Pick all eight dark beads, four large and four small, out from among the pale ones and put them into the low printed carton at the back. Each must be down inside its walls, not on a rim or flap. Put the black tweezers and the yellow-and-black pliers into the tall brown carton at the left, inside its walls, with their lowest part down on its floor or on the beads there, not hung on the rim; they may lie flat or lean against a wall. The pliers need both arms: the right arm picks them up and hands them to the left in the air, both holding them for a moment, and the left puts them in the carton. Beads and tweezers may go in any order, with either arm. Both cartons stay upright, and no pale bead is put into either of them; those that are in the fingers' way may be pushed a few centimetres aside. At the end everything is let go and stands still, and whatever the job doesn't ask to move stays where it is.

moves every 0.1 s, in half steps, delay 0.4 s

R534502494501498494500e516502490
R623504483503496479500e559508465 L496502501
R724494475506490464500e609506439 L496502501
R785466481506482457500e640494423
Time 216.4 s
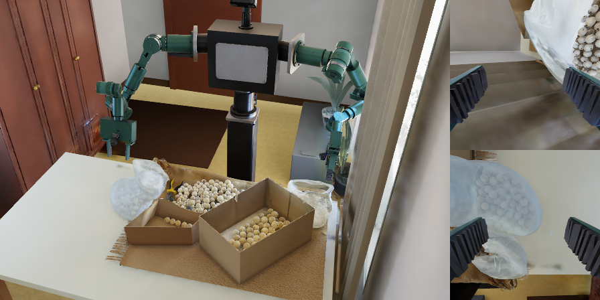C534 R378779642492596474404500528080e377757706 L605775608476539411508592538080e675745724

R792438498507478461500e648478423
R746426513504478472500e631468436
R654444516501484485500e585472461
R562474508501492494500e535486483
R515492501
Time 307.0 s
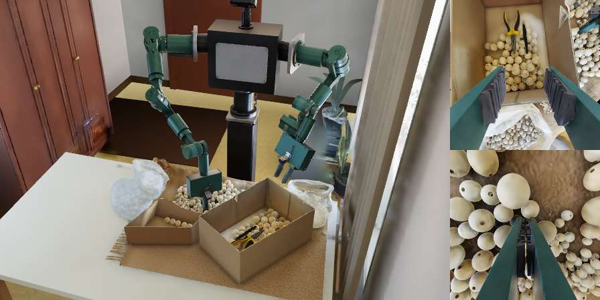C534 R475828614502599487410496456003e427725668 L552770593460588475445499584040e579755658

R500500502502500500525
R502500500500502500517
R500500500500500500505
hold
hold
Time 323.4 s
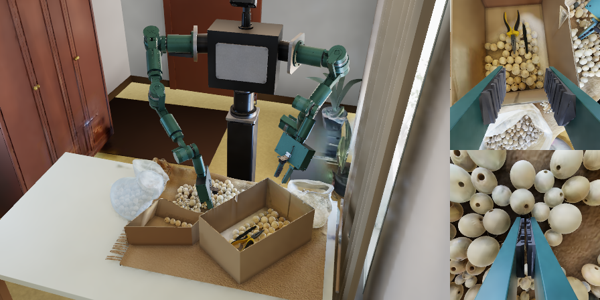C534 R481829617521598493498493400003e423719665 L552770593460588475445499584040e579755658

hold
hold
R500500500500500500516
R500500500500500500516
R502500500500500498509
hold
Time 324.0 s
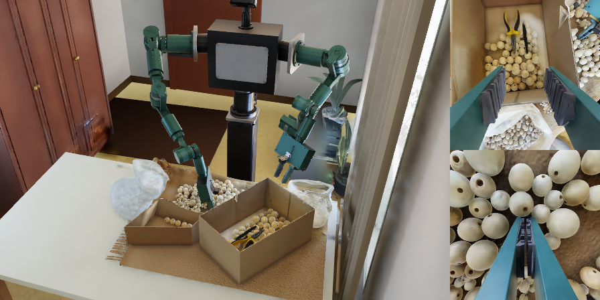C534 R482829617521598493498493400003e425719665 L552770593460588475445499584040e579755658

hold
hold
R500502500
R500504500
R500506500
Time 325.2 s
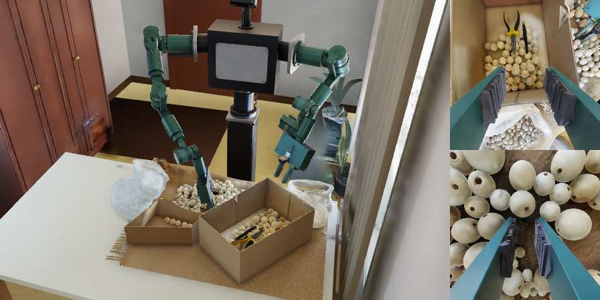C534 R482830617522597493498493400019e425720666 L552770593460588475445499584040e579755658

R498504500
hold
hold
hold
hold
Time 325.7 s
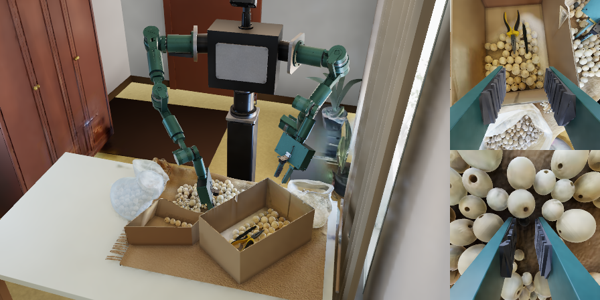C534 R482831617522597493498493400019e426721666 L552770593460588475445499584040e579755658

hold
hold
R500496498
R501496498
hold
R500500500
R499500496
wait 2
R505502503
R509502504
R507500502
R502502501
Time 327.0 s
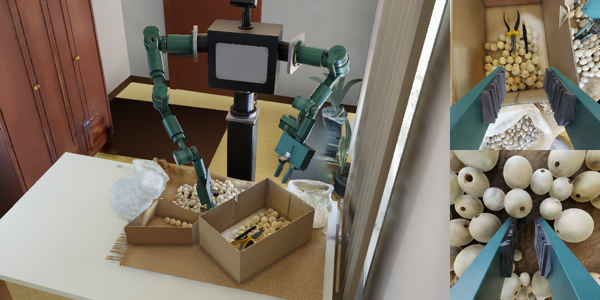C534 R482831616522597493497493400019e427721666 L552770593460588475445499584040e579755658

R502504500
hold
hold
hold
hold
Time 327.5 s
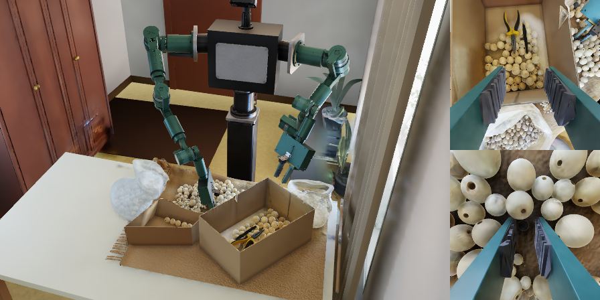C534 R483831617522597493498493400019e428721667 L552770593460588475445499584040e579755658

R500500502500500500481
R500500500500500500481
R498500500500500500490
R500500500500500500491
R500500500500500500491
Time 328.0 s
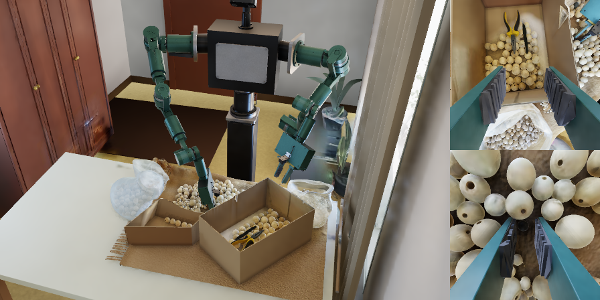C534 R483831617522597493498493400019e429721667 L552770593460588475445499584040e579755658

R500500500500500502491
R500480500
R500460500
R495474497
R495494497
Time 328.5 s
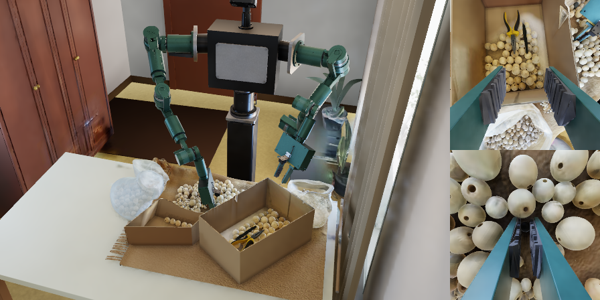C534 R484831617522597493497494400010e429721667 L552770593460588475445499584040e579755658

hold
hold
R488454493494512499491
R475410483488524501491
R442410456486522503491
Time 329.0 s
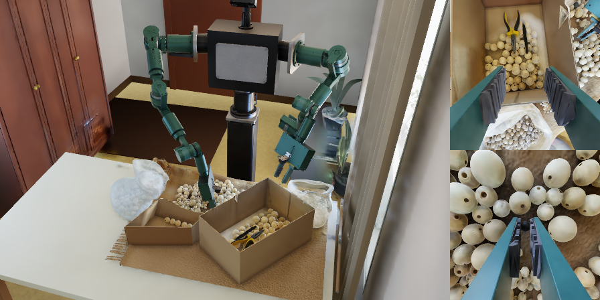C534 R484826617522597493498494400010e424717664 L552770593460588475445499584040e579755658

R421428445488518503491
R414436441488520503491
R417440444490520502491
R414440442490518502491
R414440442490518500491
R414438442490520500491
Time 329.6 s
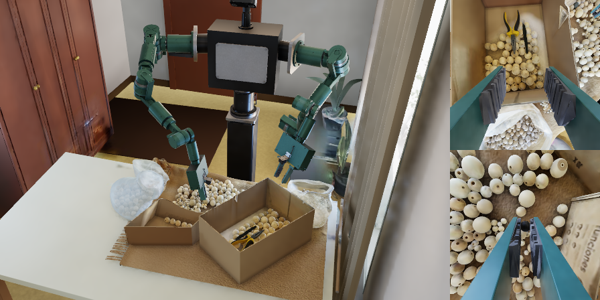C534 R472809609518597481480485403010e408703659 L552770593460588475445499584040e579755658

R415438444490520502491
R417440444490518502491
R415440444490518502491
R451464467498554484491
R485488489507590468491
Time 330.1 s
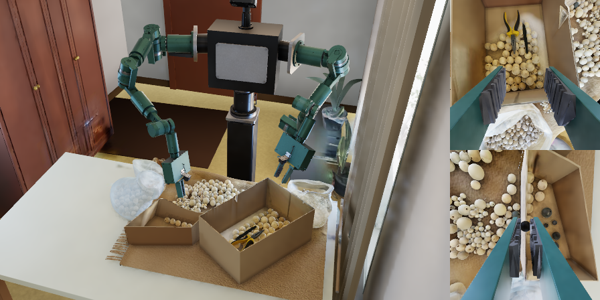C534 R450793595513595470463476410010e394692659 L552770593460588475445499584040e579755658

R500500500510596463491
R502500501508596463491
R500500500504554481491
R500500500501510496491
hold
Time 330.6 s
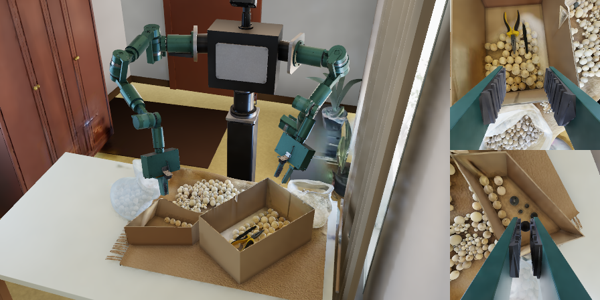C534 R436783586508593464420484442010e387685660 L552770593460588475445499584040e579755658

hold
hold
hold
R504500491e506504499
R517500467493498498491e516520496
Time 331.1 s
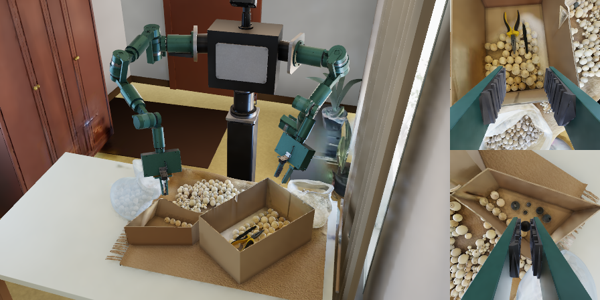C534 R437784586508593464404497471010e388686660 L552770593460588475445499584040e579755658

R527502442488496495491e528538495
R528512427486496495491e540554495
R520530429489498497491e549566497
R505556443493500498491e556574501
R490582467500504500491e557576507
R479604497507504502491e556574511
R474618527511504503491e548564513
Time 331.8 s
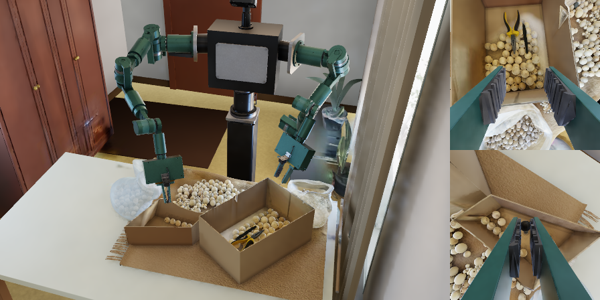C534 R441785573512589456405497469010e394695660 L552770593460588475445499584040e579755658

R474620547513504503491e539554515
R482598552513502503491e530540513
R490560537511502502491e518524508
R498524517e509510504
R501506504
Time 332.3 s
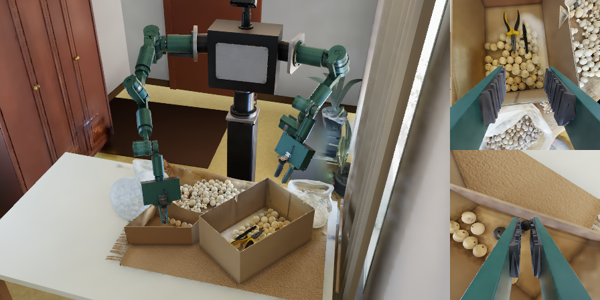C534 R436809570509591459405496470010e408712661 L552770593460588475445499584040e579755658

hold
hold
hold
hold
R500500500500500500514e490504502
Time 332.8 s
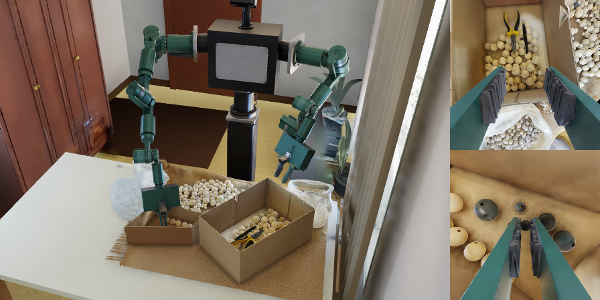C534 R434820576507593464404496471010e412717663 L552770593460588475445499584040e579755658

R502500500500500500511e490504502
R498500500500500500506
hold
hold
hold
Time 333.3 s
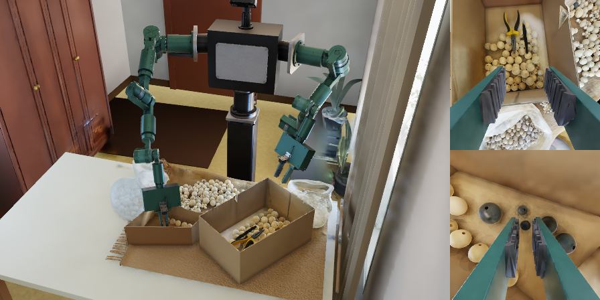C534 R435819575508593463405496471014e412718663 L552770593460588475445499584040e579755658

R497454513
R495410524
R486406536500498502520e389448500
R490408533499500502520e417438497
R515426536500514500512
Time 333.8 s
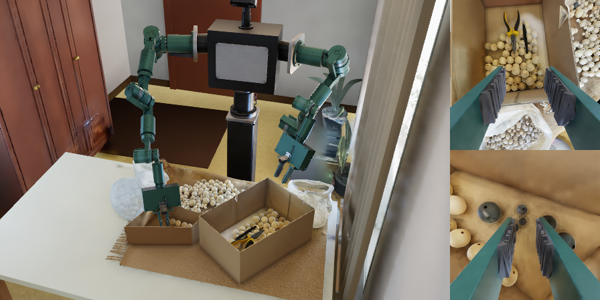C534 R435817576508593464404497471021e409717663 L552770593460588475445499584040e579755658

R534446539502528500500
R547452542502530500500
R551454541502530500500
R553454541501530498500
R553456543501532498500
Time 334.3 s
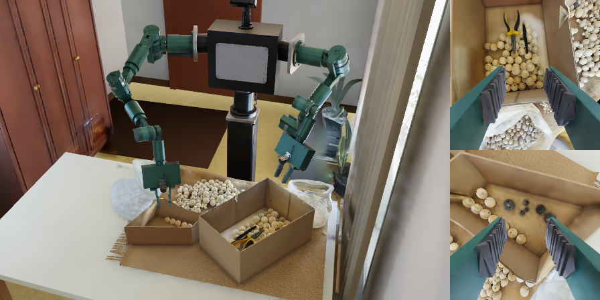C534 R437796585506593464402498480041e388708663 L552770593460588475445499584040e579755658

R553456543504532499500
R555454542503530497500
R532472523500516498500
R509490504
R499496496
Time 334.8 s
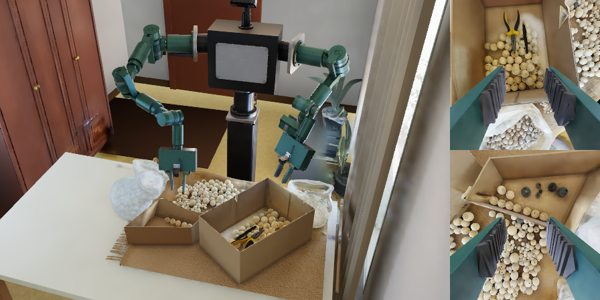C534 R450785597497594467401500511041e395703660 L552770593460588475445499584040e579755658

hold
hold
R510518500500506500500e515514501
R536566506500520498500e549548507
R565620523501532496500e585586519
R582656552505538495500e607608536
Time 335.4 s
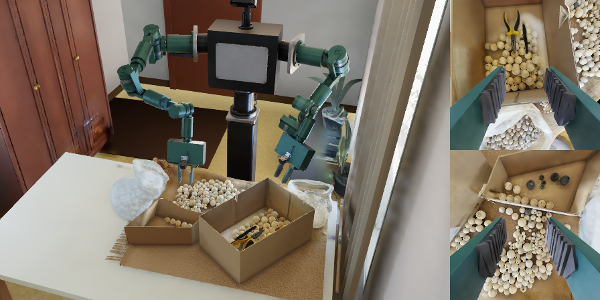C534 R456780602494595468402501520041e402702660 L552770593460588475445499584040e579755658

R583662581507538496500e613606551
R571638592506532499500e598586555
R547588569504518501500e565552540
R520536530502506500500e527520518
R505506505
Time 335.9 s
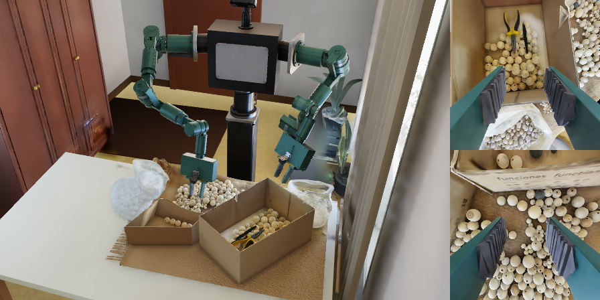C534 R468807608489595472411503545041e417717664 L552770593460588475445499584040e579755658

hold
hold
hold
R500502498500500500466
R499506496500500500466
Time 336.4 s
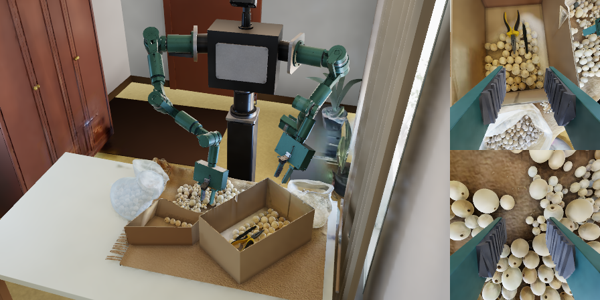C534 R477822619486596476417502556041e429728671 L552770593460588475445499584040e579755658

R501508496500500500474
R499508496500500500486
R500510498
R500512500
R500514500
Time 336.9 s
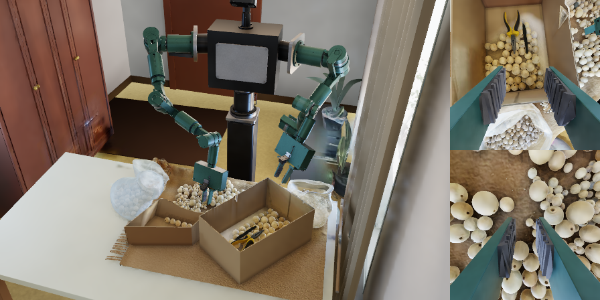C534 R476823619486596476417502556021e430728671 L552770593460588475445499584040e579755658

R500514500
R500508500
hold
R497502503
R491504506
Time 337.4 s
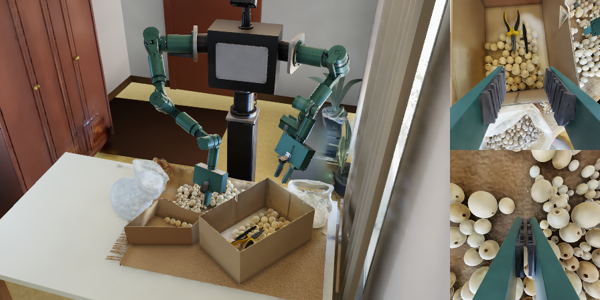C534 R476826618486596475417502556004e431729671 L552770593460588475445499584040e579755658

R490506509
R485506508
R488506509
R490506509
R495504505
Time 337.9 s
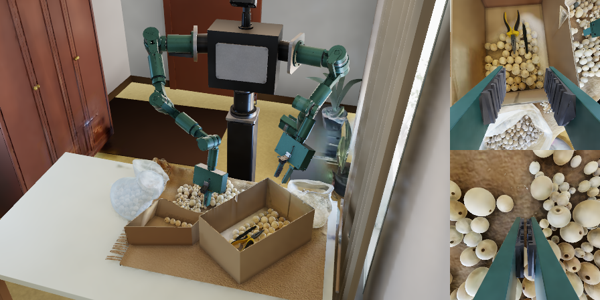C534 R476826619486596475417503555004e430730672 L552770593460588475445499584040e579755658

hold
R506500507
R509500512
R512500514
R512500514
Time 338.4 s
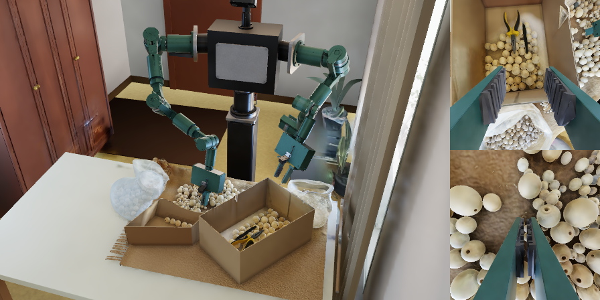C534 R474828620486596475417502555004e427731672 L552770593460588475445499584040e579755658

R512500514
R510500514
R506500507
R506500507
R507500511
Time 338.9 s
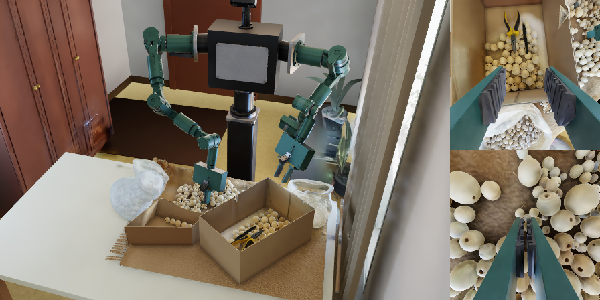C534 R476828623486596475417502556004e427732673 L552770593460588475445499584040e579755658

R506500509
R506500507
R506500509e504510509
R506500509e504512509
R503502505
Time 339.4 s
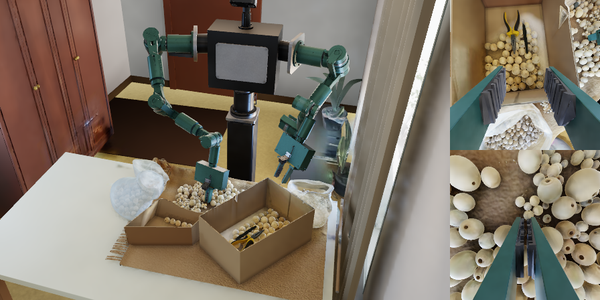C534 R477827626486596475417502556004e428733673 L552770593460588475445499584040e579755658

hold
hold
hold
hold
R502500500500500500515
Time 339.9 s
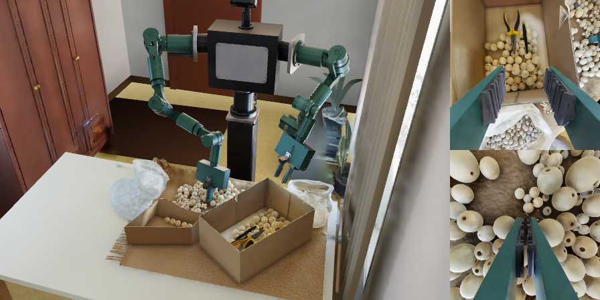C534 R478828628486596475417502556004e428734674 L552770593460588475445499584040e579755658

R500500500500500500515
R500500500500500500508
hold
hold
hold
R500502500
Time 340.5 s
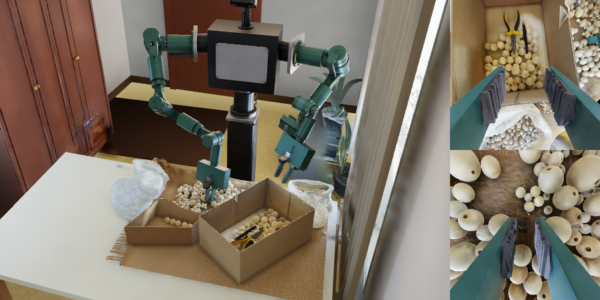C534 R479828628486596475417502556019e429734674 L552770593460588475445499584040e579755658

R500506498
R501506496
R501506496
R501506498
R500506498
R500504498
R500504498
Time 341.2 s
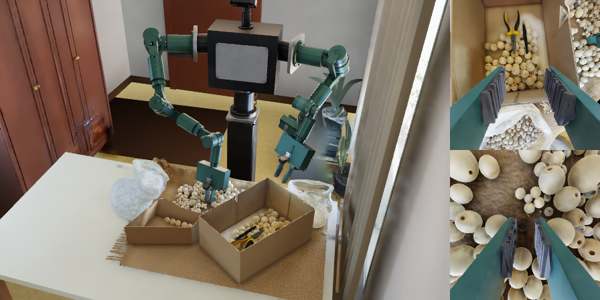C534 R479829627486596475417502556019e429734675 L552770593460588475445499584040e579755658

R501504498
R500504498
R500504500
R500506500
R500506498
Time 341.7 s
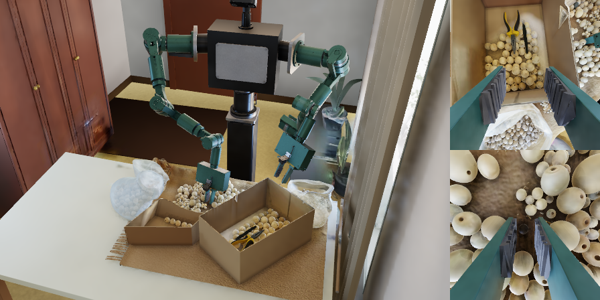C534 R478830627486596475417502556019e430734675 L552770593460588475445499584040e579755658

R501504498
R501504498
hold
hold
hold
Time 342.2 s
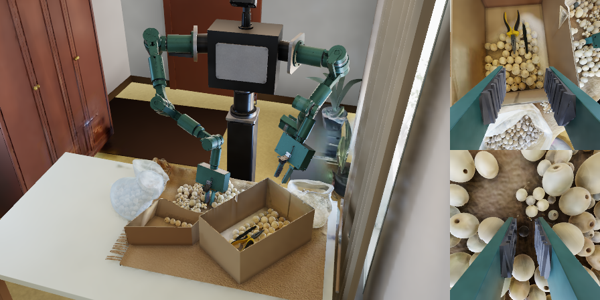C534 R478831626486596475417502556019e431735675 L552770593460588475445499584040e579755658

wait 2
R500500500500500500482
R500502502500500500482
R500502500500500500490
R498500500500500500492
R500500500500500500492
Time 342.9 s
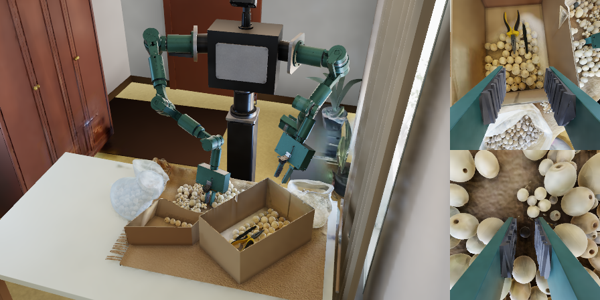C534 R479831626486596475417502556015e431735675 L552770593460588475445499584040e579755658

R500500500500500500492
R500480500
R500460500
R500472498
R498492499
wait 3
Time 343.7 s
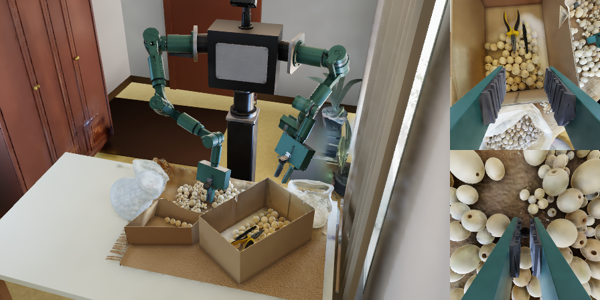C534 R479827626486596475417502555010e430734674 L552770593460588475445499584040e579755658

R500488498496484501492
R499478496492470502492
R473464474492470500492
R456450453492470500492
R441446436490472502492
R438446433492474500492
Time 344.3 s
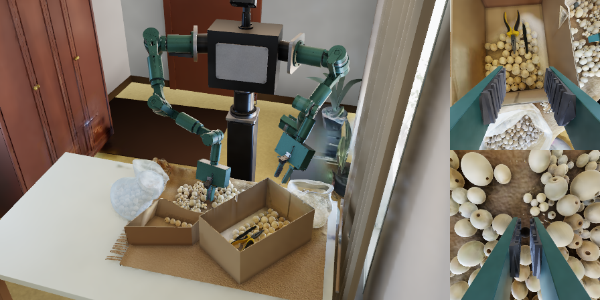C534 R479825626488595472413503549010e426733673 L552770593460588475445499584040e579755658

R436446431492474500492
R436444431492474500492
R438444431492474500492
R436444429492474500492
R436446431492476500492
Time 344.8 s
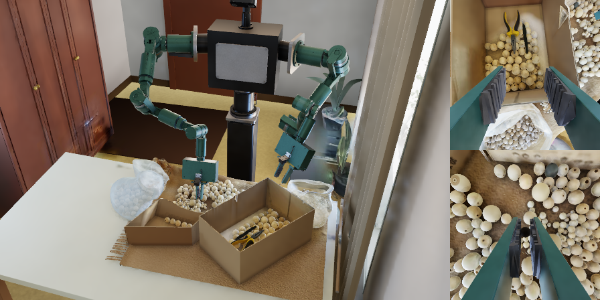C534 R467812613497593463403505522010e407727668 L552770593460588475445499584040e579755658

R438444431492476500492
R438444433492474500492
R438444433492474500492
R463468459494486499492
R489490488
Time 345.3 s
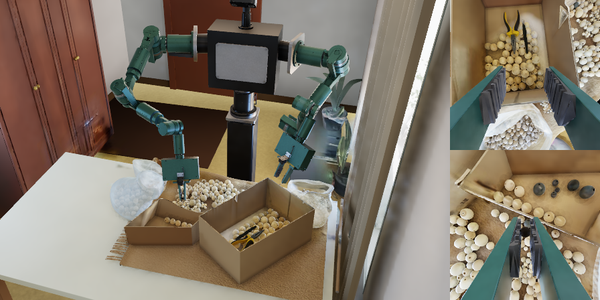C534 R452798595507590457400506496010e390717666 L552770593460588475445499584040e579755658

hold
hold
hold
hold
R501504496e506502499
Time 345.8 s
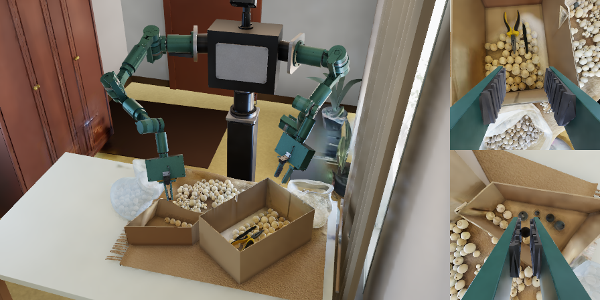C534 R442789584513588454402505482010e382711666 L552770593460588475445499584040e579755658

R504512483e516508496
R507522468499500496492e528514495
R509536459e538520495
R504550458499500496492e548526495
R503558460e553528498
R494568468e555528499
R493574481e556528501
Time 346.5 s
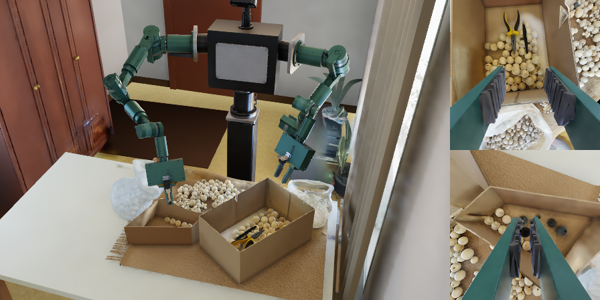C534 R442793579514587453402506482010e386713666 L552770593460588475445499584040e579755658

R490576494502502501492e552526502
R488568503e546520503
R494554508503500503492e534514504
R494532508e521508503
R501512504e504502501
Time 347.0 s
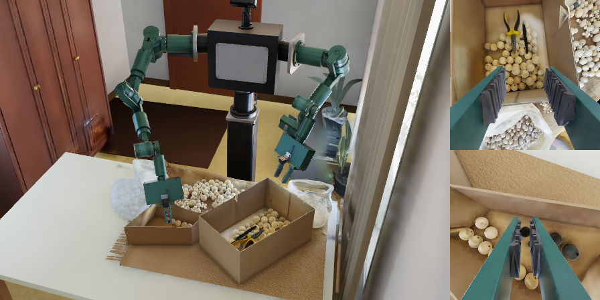C534 R440810571515587453402507482010e399720665 L552770593460588475445499584040e579755658

hold
hold
hold
hold
R500500500500500500514
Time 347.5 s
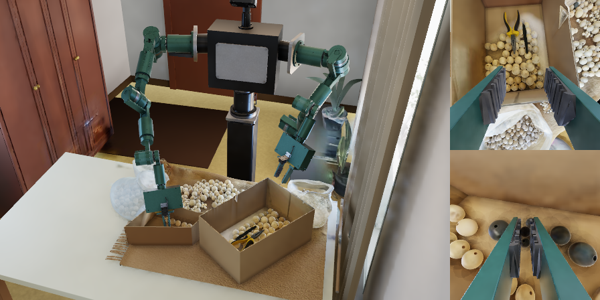C534 R438820572513588455402505482010e406723666 L552770593460588475445499584040e579755658

R502500500500500500511
R500500500500500500506
hold
hold
hold
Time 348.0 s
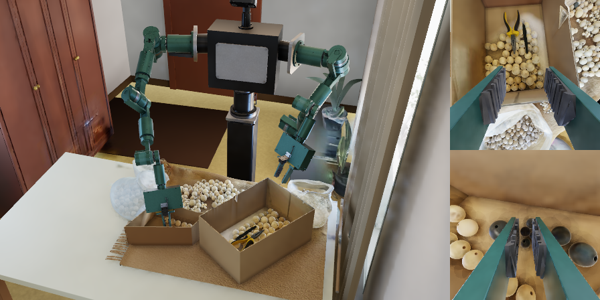C534 R439820572513588455402505482018e406723666 L552770593460588475445499584040e579755658

R495454515
R491410533
R481404540
R485410541
R505428546497492513500
R520448549496486526500
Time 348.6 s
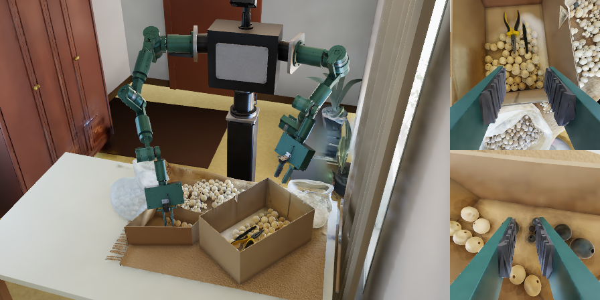C534 R440816574514588455402507483021e401723666 L552770593460588475445499584040e579755658

R535454553495482530500
R538456555495482530500
R538456557497482530500
R540456556497482530500
R540456554497482530500
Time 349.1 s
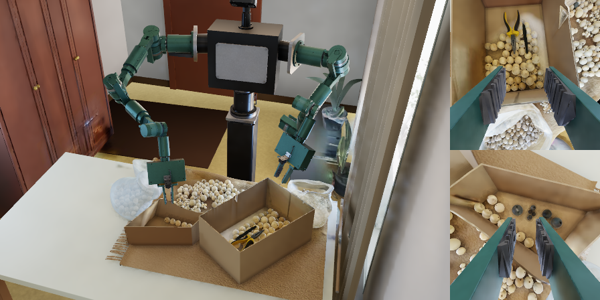C534 R441794587506589454403494476021e385712666 L552770593460588475445499584040e579755658

R540456556497482530500
R524474533501450539500
R508492508510418549500
R498500499513410552500
R500498498515410552500
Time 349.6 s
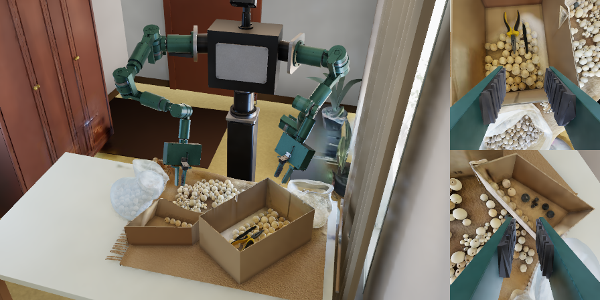C534 R451783602489587451414467461021e394703661 L552770593460588475445499584040e579755658

R500498500507452529500
R502498500501490506500
hold
hold
hold
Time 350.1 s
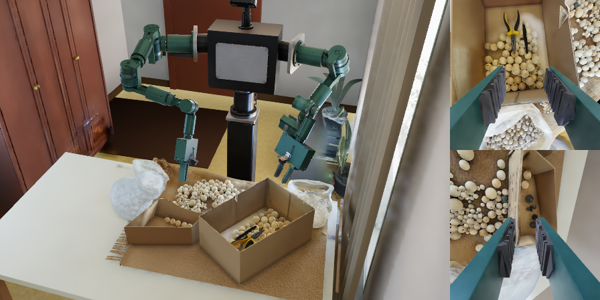C534 R453780605487586450478448417021e398695659 L552770593460588475445499584040e579755658

hold
R498516500500500502500e506504501
R495554503501500506500e522516499
R491596504505496511500e539530499
R486622503504494516500e554542501
R483626498500492518500e563546505
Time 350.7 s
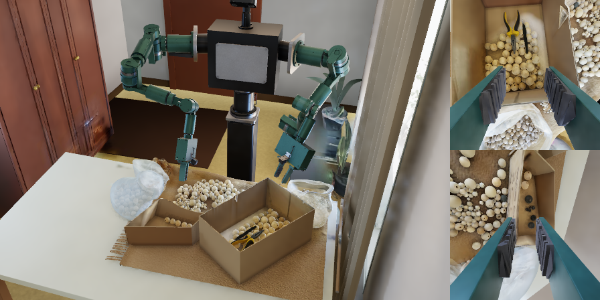C534 R453781605487586450481448416021e400695658 L552770593460588475445499584040e579755658

R486614491498488517500e566546509
R490592484495488514500e558540511
R496564483494490510500e548532511
R499536488496492507500e530518507
R501514496e513508503
